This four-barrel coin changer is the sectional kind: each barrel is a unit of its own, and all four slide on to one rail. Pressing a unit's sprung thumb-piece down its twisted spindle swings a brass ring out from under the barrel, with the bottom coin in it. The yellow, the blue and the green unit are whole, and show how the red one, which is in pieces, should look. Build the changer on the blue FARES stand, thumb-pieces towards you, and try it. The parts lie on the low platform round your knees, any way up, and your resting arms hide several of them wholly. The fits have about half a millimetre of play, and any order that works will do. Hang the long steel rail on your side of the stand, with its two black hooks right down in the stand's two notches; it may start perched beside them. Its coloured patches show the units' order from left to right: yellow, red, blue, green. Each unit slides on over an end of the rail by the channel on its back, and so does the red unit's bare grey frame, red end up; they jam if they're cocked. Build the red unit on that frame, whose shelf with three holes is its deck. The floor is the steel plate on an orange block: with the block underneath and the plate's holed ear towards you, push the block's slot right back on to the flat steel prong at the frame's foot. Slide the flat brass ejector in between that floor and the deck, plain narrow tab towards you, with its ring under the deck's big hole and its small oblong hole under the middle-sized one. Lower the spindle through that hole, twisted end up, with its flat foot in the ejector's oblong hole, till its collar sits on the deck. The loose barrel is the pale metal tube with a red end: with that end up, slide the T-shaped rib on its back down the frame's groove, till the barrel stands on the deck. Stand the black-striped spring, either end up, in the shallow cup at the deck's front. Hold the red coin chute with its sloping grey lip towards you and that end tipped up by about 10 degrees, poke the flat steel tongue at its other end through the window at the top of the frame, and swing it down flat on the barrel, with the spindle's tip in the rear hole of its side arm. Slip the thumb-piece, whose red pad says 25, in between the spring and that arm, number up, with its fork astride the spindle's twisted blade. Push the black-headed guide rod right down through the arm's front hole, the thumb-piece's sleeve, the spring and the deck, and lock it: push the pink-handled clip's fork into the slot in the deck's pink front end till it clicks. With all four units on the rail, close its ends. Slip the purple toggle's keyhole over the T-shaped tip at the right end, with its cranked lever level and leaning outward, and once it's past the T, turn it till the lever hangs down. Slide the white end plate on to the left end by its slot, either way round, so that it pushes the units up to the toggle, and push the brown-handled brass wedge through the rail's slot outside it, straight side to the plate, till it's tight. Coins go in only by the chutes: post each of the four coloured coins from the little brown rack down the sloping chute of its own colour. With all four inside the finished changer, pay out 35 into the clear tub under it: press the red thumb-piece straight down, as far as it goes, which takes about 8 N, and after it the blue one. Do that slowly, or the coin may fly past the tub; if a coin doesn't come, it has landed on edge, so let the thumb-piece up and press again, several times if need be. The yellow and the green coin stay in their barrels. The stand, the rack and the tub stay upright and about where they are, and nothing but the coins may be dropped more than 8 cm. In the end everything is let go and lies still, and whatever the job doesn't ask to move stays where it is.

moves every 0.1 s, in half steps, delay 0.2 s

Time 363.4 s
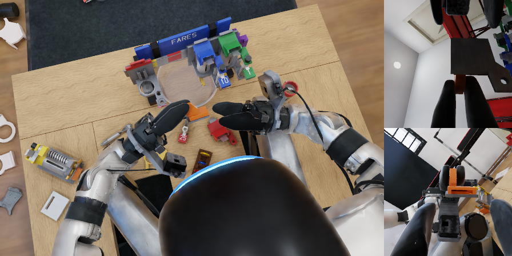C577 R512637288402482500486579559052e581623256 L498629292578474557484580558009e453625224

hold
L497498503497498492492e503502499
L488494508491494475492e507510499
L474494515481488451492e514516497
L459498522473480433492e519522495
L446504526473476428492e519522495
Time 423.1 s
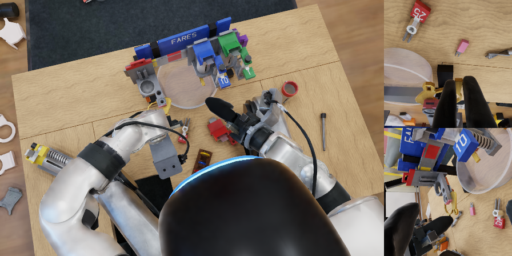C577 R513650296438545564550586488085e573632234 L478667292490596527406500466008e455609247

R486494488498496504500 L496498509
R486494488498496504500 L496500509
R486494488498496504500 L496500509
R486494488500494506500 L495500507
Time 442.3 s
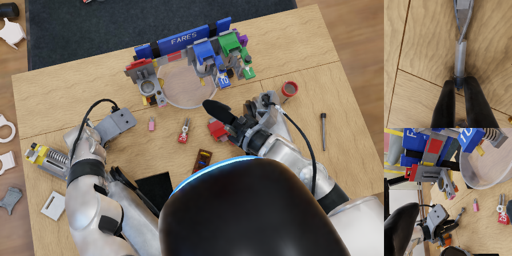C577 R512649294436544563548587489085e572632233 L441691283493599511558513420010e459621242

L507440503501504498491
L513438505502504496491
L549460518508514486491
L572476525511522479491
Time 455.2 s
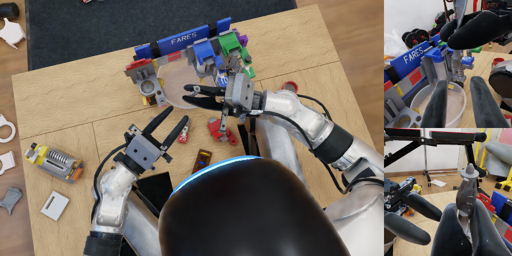C577 R495628297402502518518495598010e574626260 L493638291563503578576521438037e459633211

R436546530473522498492 L456572519465500527529
R457540521481518494492 L465552512475500518516
R469548524488514487492 L462544508476498516506
R473552528496512483492 L460538507479498515500
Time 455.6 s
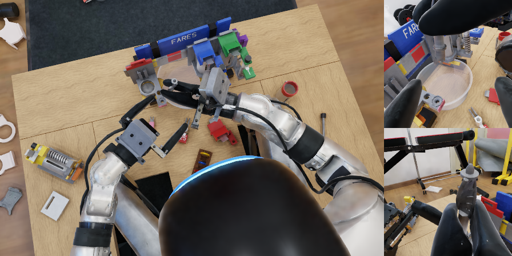C577 R484634302405504531531510595010e565630261 L485649295561526575572521434083e456630215

R471554529497510481492 L459536509479496515500
R478542521498508484492 L469528507485496511500
R484534517501506487492 L468524504485496511500
R487528516503504488492 L468518504487496510500
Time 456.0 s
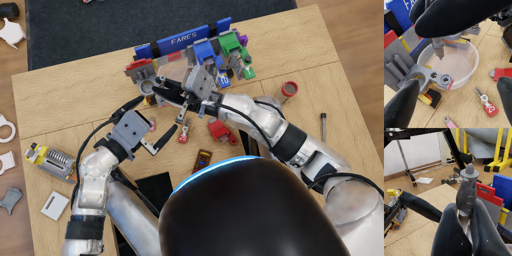C577 R480641307408514536538509592010e559631263 L480655295558538572571518432084e455629217

R488524514505504489492 L468516504489496511500
R488516513504504491492 L473512502491496507500
R488514508503502493492 L475510503491496507500
R488512508502502494492 L479508504493498506500
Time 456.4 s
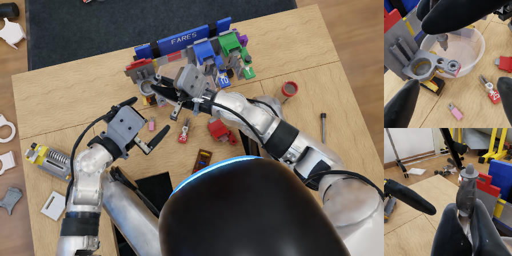C577 R479646309410519539541505591010e557630264 L476658296555546570572517432084e454628219

R488512508502500494492 L479508504493498506500
R488510508502500494492 L477508504493496506500
R490506504 L481506505493496506500
R491502501 L485502505496498505500
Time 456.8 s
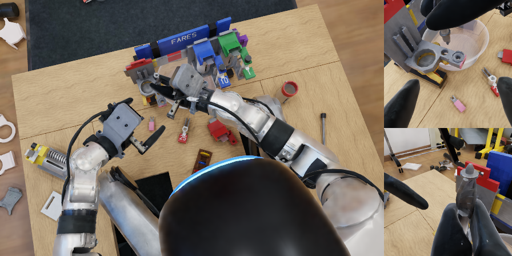C577 R479648311411522541542502591010e555630265 L474659296554549569572516432084e453627220

R492496499 L490500504
R490494498 L490498503
R490492498 L490498503
R491492496 L492496503
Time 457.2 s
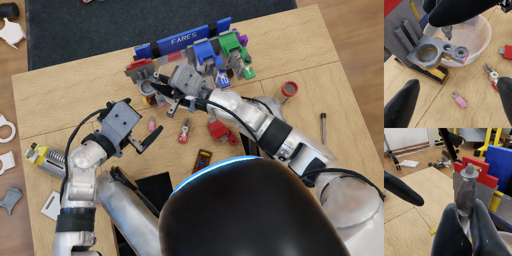C577 R479650312412524541543502590010e555630265 L473660296553551568572515432084e453626220

R491492496 L492496503
R491492496 L492496503
R491494496 L492496503
R491494496 L492496503
R491492496 L494496504
R491494496 L497498503
R491494496 L497498503
R491494496 L497500501
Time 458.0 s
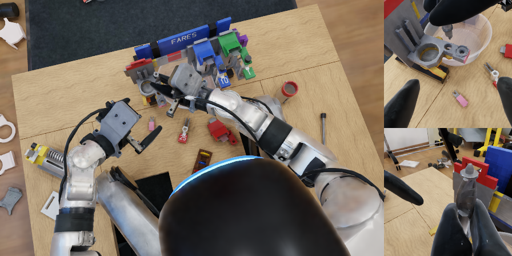C577 R479649312412523541543502590010e555630265 L472659296553551568572515432084e453626220

R491494496
R491494496
R494494498
R496496498
hold
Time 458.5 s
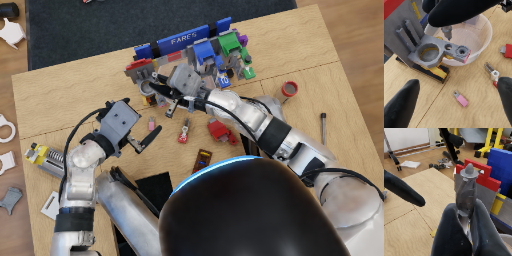C577 R478649311411523541542502591010e554630265 L472659296553551568572516432084e453626220

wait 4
L500498504499492487460
L501496509496484472460
L502496512494478461460
L502498512493476458467
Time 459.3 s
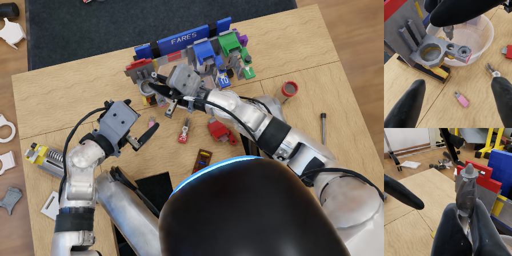C577 R478649311411523540542502591010e554630266 L472659297553549570575511435052e454627220

L501500509493476458480
L501500507493478458492
L500500506493478458500
L501502507491480458500
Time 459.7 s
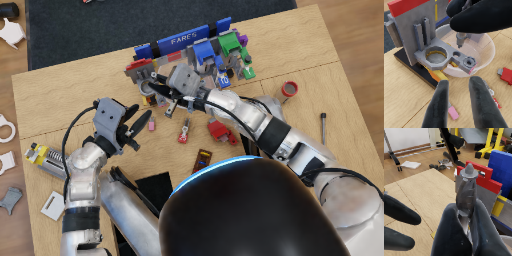C577 R478649311411523540542502591010e554630266 L472659299552537577585487449020e457630220

L500502504491480458500
L501504503492480456500
L502504501494480456500
L501504503494482456500
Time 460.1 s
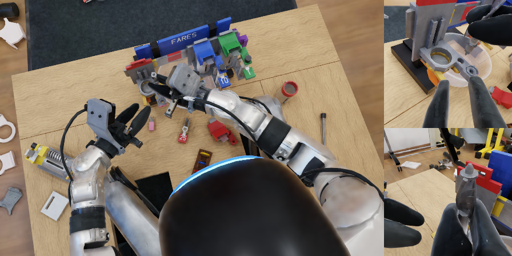C577 R478649311411523540542502591010e554630266 L472659300550528582585464461020e460633220

L502506501491482458500
L503508499492482456500
L503508497492484456500
L503508497494484456500
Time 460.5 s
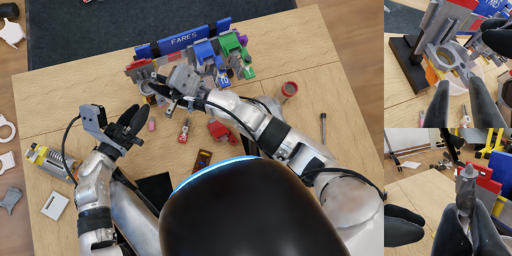C577 R478649311411523540542502591010e554630266 L471660300546520587578445472020e463635220

L503508497494484456500
L506510496494484456500
L504510495494484456500
L505510493495486455500
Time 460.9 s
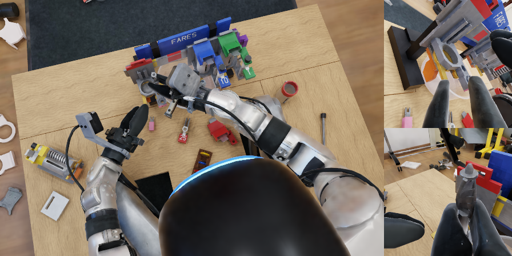C577 R478649311411523540542502591010e554630266 L471662300539512591562424483020e467637219

L505510493495486455500
L507512492495486455500
L508512490495486455500
L506512490497486455500
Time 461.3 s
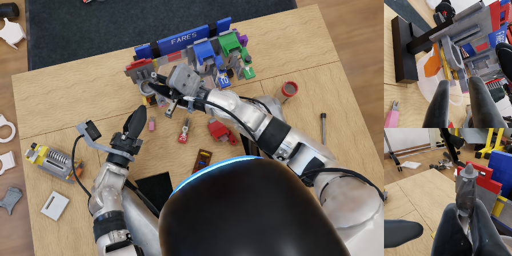C577 R478649311411523540542502591010e554630266 L470664299531505595542410491020e470639219

L506512490497486455500
L508514490497486455500
L509514489498486456500
L509514489498486458500
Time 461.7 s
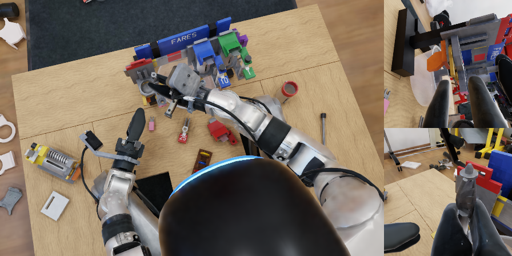C577 R478649311411523540542502591010e554630266 L470665298522501598521402496020e473640218

L508510490499492470500
L510504496501498483500
L514502497500502494500
L515498500
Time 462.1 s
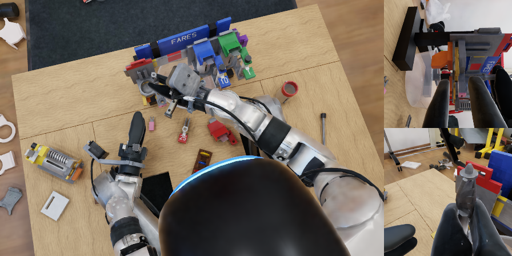C577 R478649311411523540542502591010e554630266 L469667296514499599504400498020e476641218

L515498500
L515498500
L515498500
L515498500
L515498500
L515498500
L513498499
L511498500
L506500500
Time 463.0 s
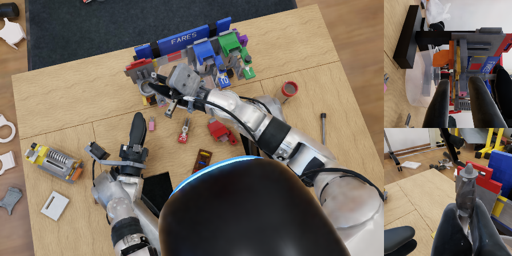C577 R478649311411523540542502591010e554630266 L470667296515498599503400498020e476641217

L504500500
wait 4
L505500515
L506498526502500496500
L505498530
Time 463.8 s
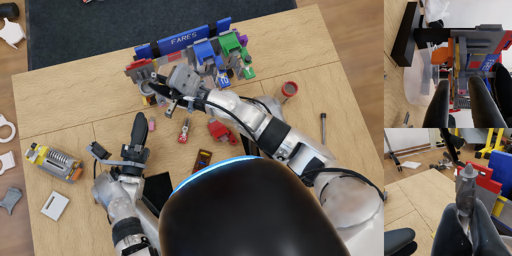C577 R478649311411523540542502591010e554630266 L471667298515497599502400497020e476641219

L504502517
L503504514
L504500517
L505500519
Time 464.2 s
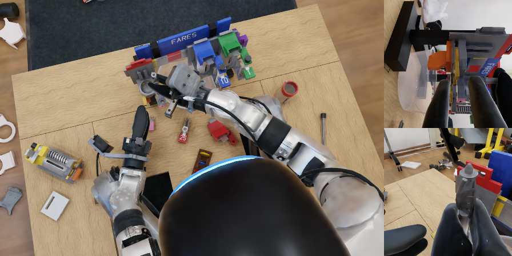C577 R478649311411523540542502591010e554630266 L471667301514497599500400497020e476641222

L504500512
L504500512
L504500517
L503498519
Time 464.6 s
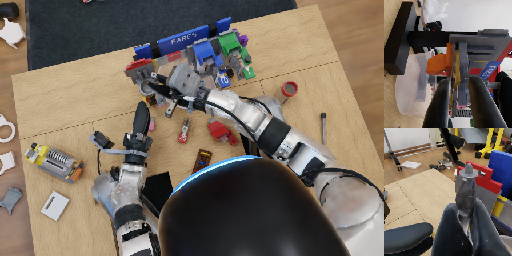C577 R478649311411523540542502591010e554630266 L471667303514497599500400497020e476640224

L504500512
L504500506
L503500503
L503498503
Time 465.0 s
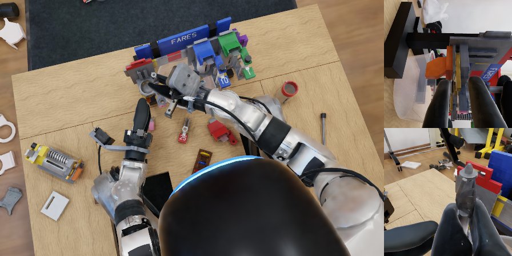C577 R478649311411523540542502591010e554630266 L472667305514497599500400497020e476640226

L503498503
L502496505
L503496503
L503496503
L502496505
L503500503
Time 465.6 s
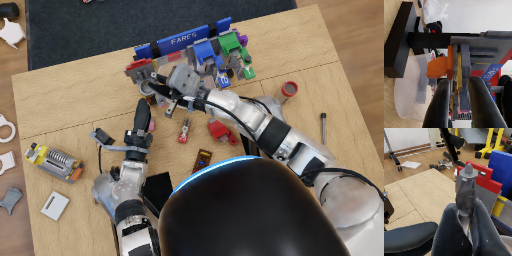C577 R478649311411523540542502591010e554630266 L472667305514497599500400497020e476640226

L503500503
L503498503
L503496503
L502496505
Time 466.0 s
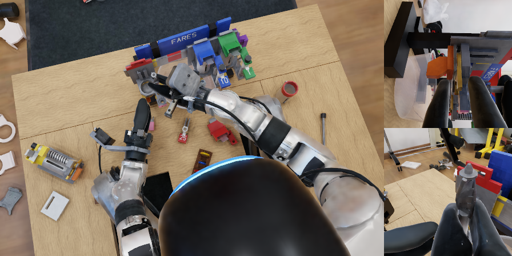C577 R478649311411523540542502591010e554630266 L472667305514497599500400497020e476640226

L503496503
L503498503
L503498503
L503498503
L503498503
L503498503
L503498503
L503498503
L503500503
L503498503
L503498503
L503498503
L503498503
L504496506
L503494508
L503494508500500500480
L501494507502500501480
L502494505502500501493
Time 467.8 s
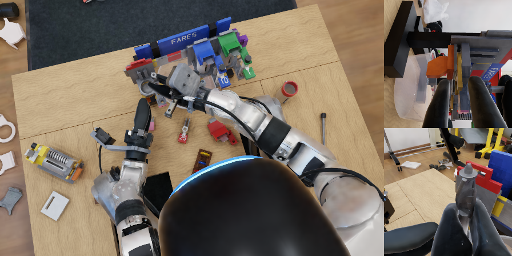C577 R478649311411523540542502591010e554630266 L472667305514497599500400497006e476640226

L500496504
L500496504
L500496504
L500496504
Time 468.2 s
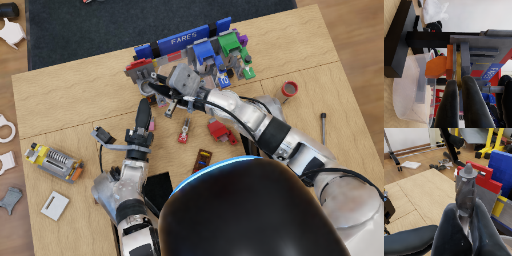C577 R478649311411523540542502591010e554630266 L472667305514497599500400497005e477640226

L500496504
L500496504
L500496504
L499496502
L499498502
hold
L501498503500494500496
L504498502500490500496
L500498500500486500496
L500500500502486501496
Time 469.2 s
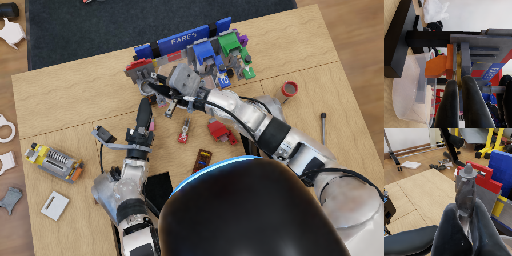C577 R478649311411523540542502591010e554630266 L473667306511498599500400498005e478640226

L502500501501484498496
L503502499500484500496
L499500497500490500496
hold
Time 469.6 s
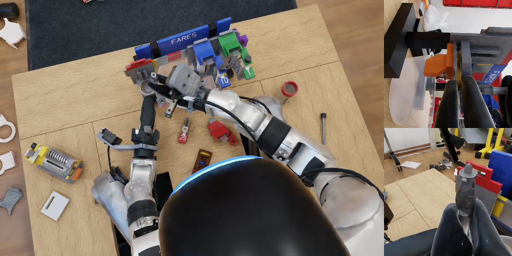C577 R478649311411523540542502591010e554630266 L474667306503497600499400497005e482641225

hold
hold
hold
L497500497500498500496
L497500497500496500496
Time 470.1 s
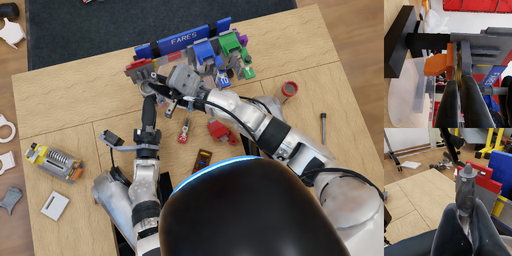C577 R478649311411523540542502591010e554630266 L474667306502497600499400497005e483641224

L497500497
L496500498500494500496
hold
hold
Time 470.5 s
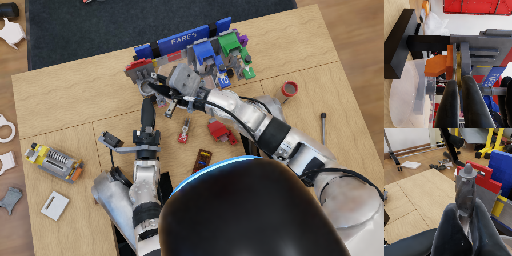C577 R478649311411523540542502591010e554630266 L474667306500497600500400497005e484641224

hold
hold
R498506499501500503492
R496512498500498504492
R497516497500496506492
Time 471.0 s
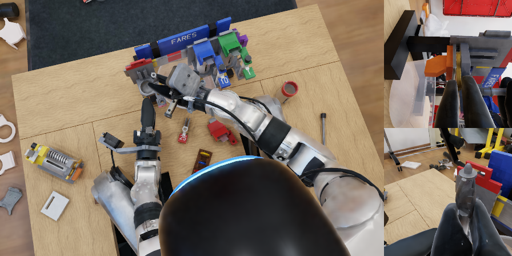C577 R477649311411522540542502591010e554630265 L474667306499497600500400497005e484642224

R499512497
R500506500
hold
hold
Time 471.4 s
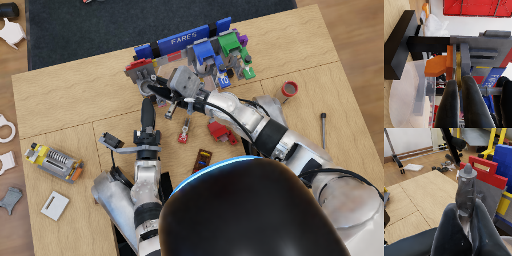C577 R477650311410520539540504591010e553630265 L474667306499497600500400497005e484642224

hold
hold
R501500498
R501502498498498499492
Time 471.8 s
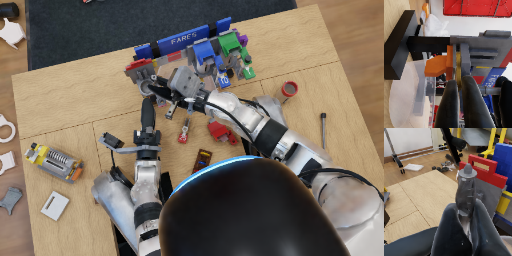C577 R477651311410520539540503591010e553630265 L474667306499497600500400497005e484642224

hold
hold
hold
hold
hold
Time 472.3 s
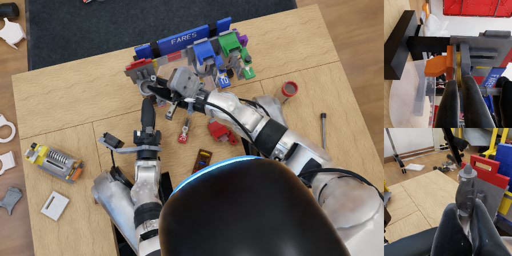C577 R477651311410520538539504592010e553630265 L474667306499497600500400497005e484642224

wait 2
R500502500
R498506499
R500510500
R498510499501498503492
R498508499
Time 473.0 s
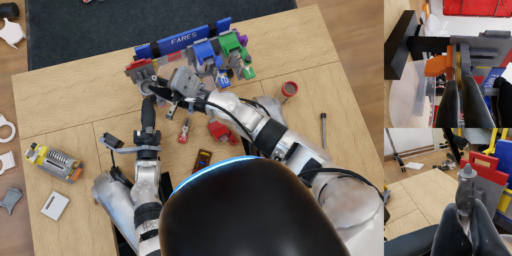C577 R477652311410521538539504592010e552630265 L474667306499497600500400497005e484642224

R498510499
R498510499
R496510498
R496506498
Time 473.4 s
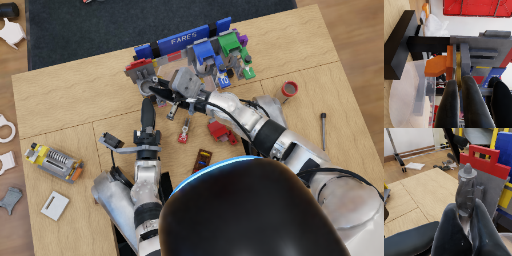C577 R477654311409520537539504592010e552630265 L474667306499497600500400497005e484642224

R499502497
hold
R497498497
hold
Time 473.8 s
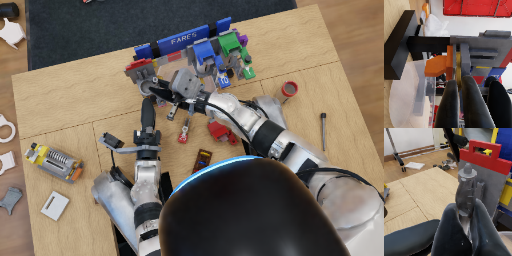C577 R477654311409519537539504592010e551631265 L474667306499497600500400497005e484642224

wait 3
R499502497
R499506497
R498508499
R501512498
R499512497498492499492
R499514497499488497492
R501516498497496497492
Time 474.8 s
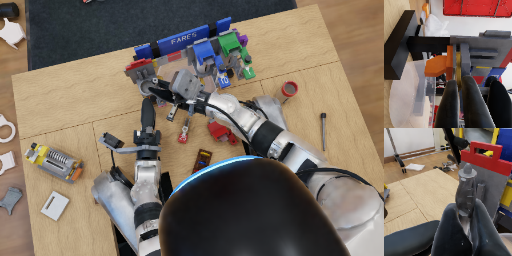C577 R477654311408517535536503593010e550630265 L474667306499497600500400497005e484642224

R500500500500500500492
hold
hold
hold
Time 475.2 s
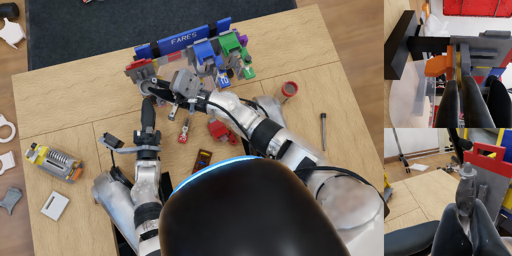C577 R477654311408517534535502594010e550630266 L474667306499497600500400497005e484642224

hold
R501504498
R503508499498502499492
R503510499
R504510500496504498492
R506510496
R507510494
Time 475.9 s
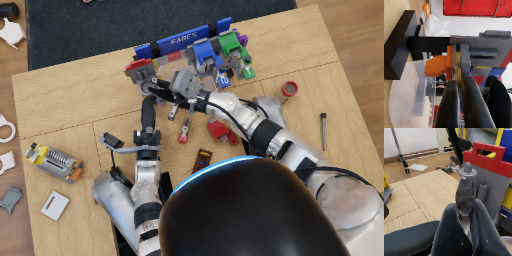C577 R477654311408517535536503593010e550630265 L474667306499497600500400497005e484642224

R500506494
R499508493
R498508495
R495508496
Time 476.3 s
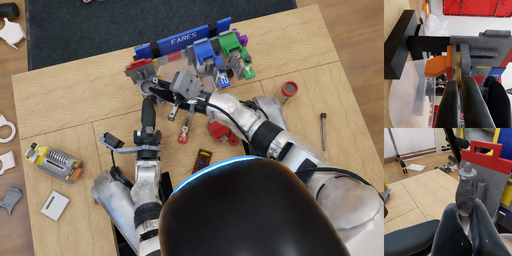C577 R477655311409517537538503593010e550630265 L474667306499497600499400497005e484642224

R496508498
R500506500
R503502499
R505502498
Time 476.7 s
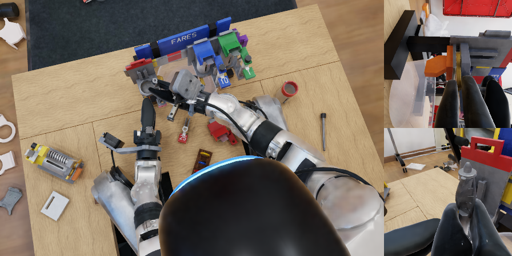C577 R477656311409518536538504593010e550630265 L474667306499497600499400497005e484642224

R502502496
R500502496
R500502496
R500502496
